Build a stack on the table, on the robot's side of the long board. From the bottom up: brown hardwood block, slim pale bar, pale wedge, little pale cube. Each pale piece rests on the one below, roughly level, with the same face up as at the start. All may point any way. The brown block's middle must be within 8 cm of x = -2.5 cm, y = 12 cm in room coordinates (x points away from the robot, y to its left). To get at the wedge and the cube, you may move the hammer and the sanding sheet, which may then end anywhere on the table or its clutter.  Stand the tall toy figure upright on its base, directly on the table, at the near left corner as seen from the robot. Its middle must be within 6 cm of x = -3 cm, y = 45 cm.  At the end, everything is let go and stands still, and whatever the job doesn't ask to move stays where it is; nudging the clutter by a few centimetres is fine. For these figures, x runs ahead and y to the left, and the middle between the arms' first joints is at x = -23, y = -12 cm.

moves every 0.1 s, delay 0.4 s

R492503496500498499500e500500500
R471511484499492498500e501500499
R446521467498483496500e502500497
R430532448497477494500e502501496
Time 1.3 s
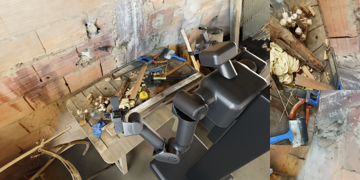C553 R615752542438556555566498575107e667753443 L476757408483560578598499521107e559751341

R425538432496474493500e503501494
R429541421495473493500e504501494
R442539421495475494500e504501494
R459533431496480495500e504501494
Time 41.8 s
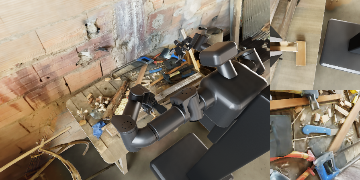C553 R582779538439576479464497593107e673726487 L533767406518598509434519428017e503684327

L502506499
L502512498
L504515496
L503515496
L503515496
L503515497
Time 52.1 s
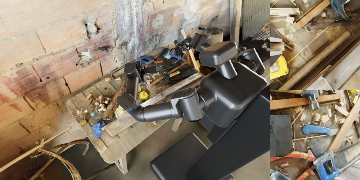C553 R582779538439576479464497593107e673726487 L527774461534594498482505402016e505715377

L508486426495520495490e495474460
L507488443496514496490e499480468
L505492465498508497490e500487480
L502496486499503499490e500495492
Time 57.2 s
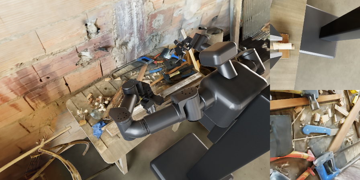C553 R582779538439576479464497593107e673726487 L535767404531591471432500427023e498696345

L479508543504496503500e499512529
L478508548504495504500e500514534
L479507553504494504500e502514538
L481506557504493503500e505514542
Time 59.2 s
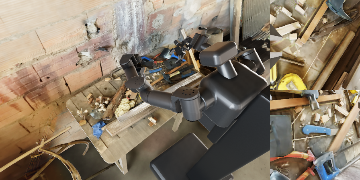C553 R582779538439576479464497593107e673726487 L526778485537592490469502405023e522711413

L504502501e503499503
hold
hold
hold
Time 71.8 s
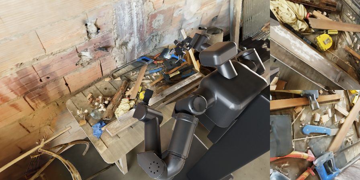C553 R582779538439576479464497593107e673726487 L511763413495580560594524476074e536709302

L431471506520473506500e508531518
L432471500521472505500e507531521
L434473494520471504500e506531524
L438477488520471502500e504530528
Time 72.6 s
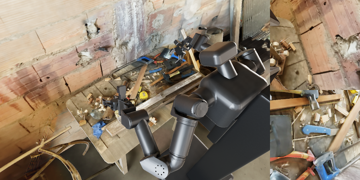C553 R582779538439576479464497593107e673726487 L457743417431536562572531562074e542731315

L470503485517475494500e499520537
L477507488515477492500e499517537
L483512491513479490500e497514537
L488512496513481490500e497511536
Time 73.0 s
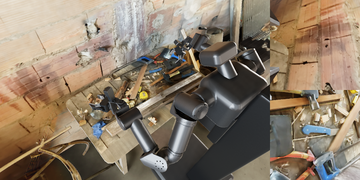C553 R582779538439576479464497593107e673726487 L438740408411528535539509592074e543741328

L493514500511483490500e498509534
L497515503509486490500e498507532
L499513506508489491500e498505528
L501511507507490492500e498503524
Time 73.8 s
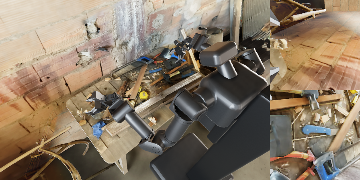C553 R582779538439576479464497593107e673726487 L430750404411546499487478597074e541749353

L501502501
hold
hold
hold
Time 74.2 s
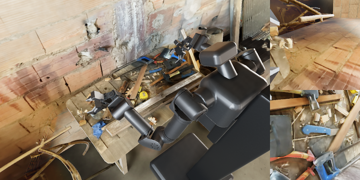C553 R582779538439576479464497593107e673726487 L431751405414550497482475595074e541749357

L495504498500499499486
L490507497500499499486
L487506496501500500490
L487506495e491495492
L487506494e490495491
L489506496
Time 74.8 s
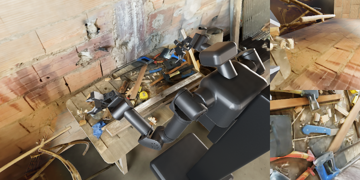C553 R582779538439576479464497593107e673726487 L430754405414552497481475595063e540749357

L490507498
L488506499
L487506499
L486505499
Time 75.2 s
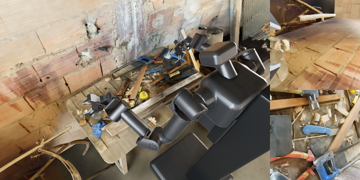C553 R582779538439576479464497593107e673726487 L425756403414551497481475595061e537747356

L486506500
L486506500
L487506500
L489504499
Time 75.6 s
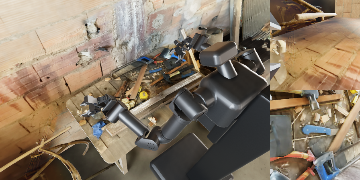C553 R582779538439576479464497593107e673726487 L420760403414552497481475595061e535746356

L492502499
L494501500
L496500500500500501460
L498498500500500501460
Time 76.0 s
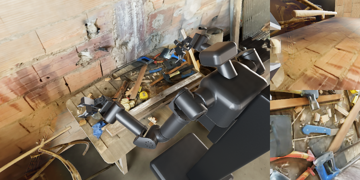C553 R582779538439576479464497593107e673726487 L415763403414552497481475595061e532745357

L499498500499500500471
L499499500499500500490
L499499500500500500492
L499499500500500500492
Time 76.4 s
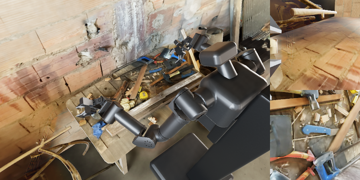C553 R582779538439576479464497593107e673726487 L414763403414551497481474595030e531745358

L499499500500500500492
L502493499
L504488499
L504484498
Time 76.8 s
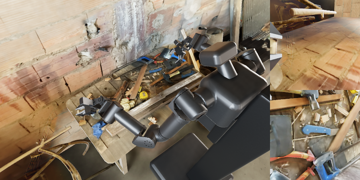C553 R582779538439576479464497593107e673726487 L414763403414551497481475595028e531745358

L504485498
L504485497
L504485497
L504485497
L504485498
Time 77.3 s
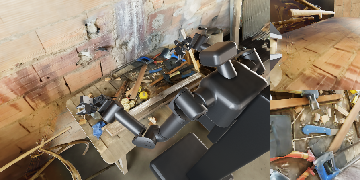C553 R582779538439576479464497593107e673726487 L416757403414552497482475595028e531744357

L502490498
L500496499
hold
hold
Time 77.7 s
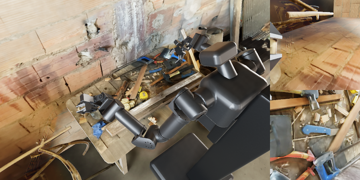C553 R582779538439576479464497593107e673726487 L417753402414552497481475595028e531744357

Le501501499
L500500498501502501490e503502497
L500500496501504502490e506503494
L502502493501505502490e509504491
L503503491501507503490e512505489
L504504488501509503490e515506486
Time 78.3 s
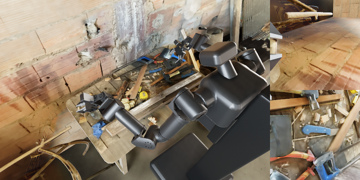C553 R582779538439576479464497593107e673726487 L417751402414551498483474595028e532745356

L507505484502510503490e517506483
L509504481501510504490e520505481
L512505478500511503490e521504479
L516505476500512502490e522503478
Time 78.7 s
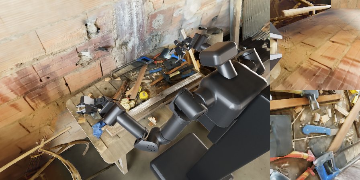C553 R582779538439576479464497593107e673726487 L418752400412547509495472596028e536746352

L518503472499512503490e524502477
L522504470499512502490e526501476
L526504468498512501490e526499475
L529502466497512500490e527497474
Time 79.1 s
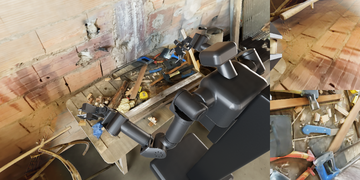C553 R582779538439576479464497593107e673726487 L422753393413542527514470594028e543748344

L532501467497512499490e526495475
L533501466497511499490e527493476
L534501467497510498490e526492477
L535500468496510498490e525491478
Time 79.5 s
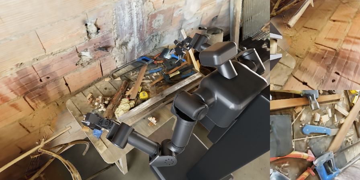C553 R582779538439576479464497593107e673726487 L434753381420541545536472589028e554747333

L534498470496509498490e523490480
L532498473496507497490e520490482
L529497476496506496490e517490484
L526496480497506497490e514491487
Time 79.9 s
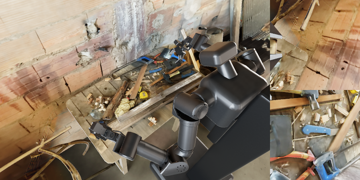C553 R582779538439576479464497593107e673726487 L447752371429543555549474583028e563744325

L521496483498504498490e513492490
L516499487498503498490e510494493
L510499492e505496495
L504500497e502498498
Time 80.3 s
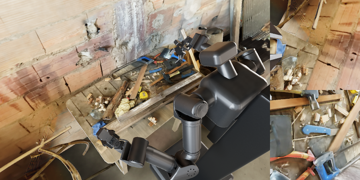C553 R582779538439576479464497593107e673726487 L459751362437549561557475578028e570741319

hold
hold
hold
hold
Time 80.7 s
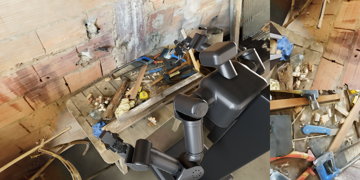C553 R582779538439576479464497593107e673726487 L463750359440551562558475577028e573739317

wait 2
L500506500
L500512500
L501517499
L501517499
L501517500
L500516500e505495494
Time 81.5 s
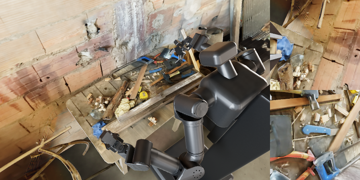C553 R582779538439576479464497593107e673726487 L463752359439550562559476577028e574739317

L500510500e503493491
L501511498
L500513499
L501512499
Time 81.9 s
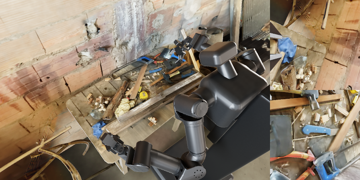C553 R582779538439576479464497593107e673726487 L463758359439550562559475577028e576739317

L501507500
L500503500500500499514e500492491
L500502499e500491489
L500503497499500499529
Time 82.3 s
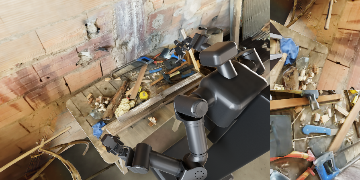C553 R582779538439576479464497593107e673726487 L463762359440551562558475577028e577737315

L500502499500500500521
L503498496500500500513
L507495493e507488488
L509492490e510484485
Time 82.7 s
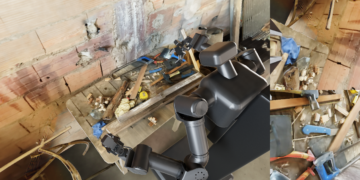C553 R582779538439576479464497593107e673726487 L463762359440551562558475577046e578735313

L509493487
L509492488
L509492490
L506494493
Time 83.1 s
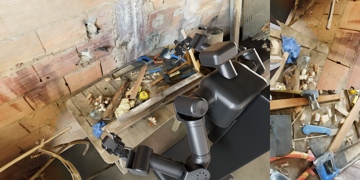C553 R582779538439576479464497593107e673726487 L466761357440551562558474577059e580733311

L506494493e507485488
L508493491e509481486
L510494488
L509493489
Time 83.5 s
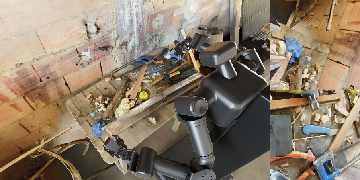C553 R582779538439576479464497593107e673726487 L469758353440551562558475577059e584729308

L509492490
L509491490e510483491
L506493492e507482490
L503493494
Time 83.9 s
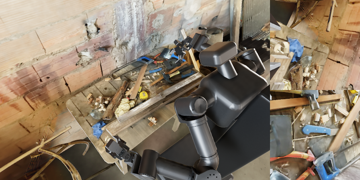C553 R582779538439576479464497593107e673726487 L472756350440551562558475577059e587724305

L500488498
L499484500
L499484500e498485490
L499484499e498483489
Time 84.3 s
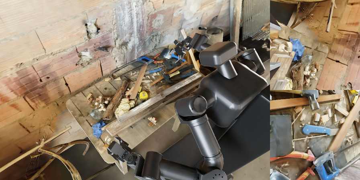C553 R582779538439576479464497593107e673726487 L475752348440551562558474577059e590719302

L500491498
L500496499
hold
hold
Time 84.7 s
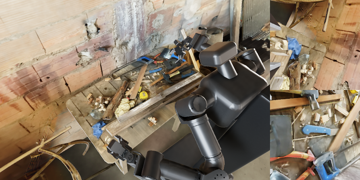C553 R582779538439576479464497593107e673726487 L475747348440551562558474577059e589716300

hold
hold
hold
hold
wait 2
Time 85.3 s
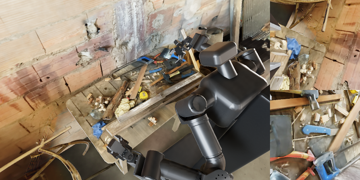C553 R582779538439576479464497593107e673726487 L475746347440551562558475577059e589714299

hold
hold
hold
hold
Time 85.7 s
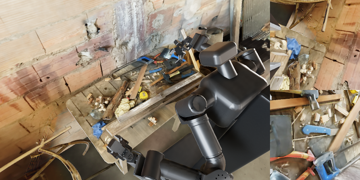C553 R582779538439576479464497593107e673726487 L475746347440551562558475577059e589714299

hold
hold
hold
hold
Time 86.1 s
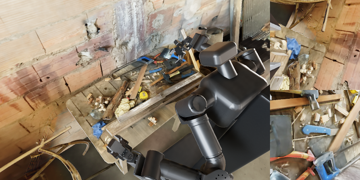C553 R582779538439576479464497593107e673726487 L475746347440551562558475577059e589714299

done
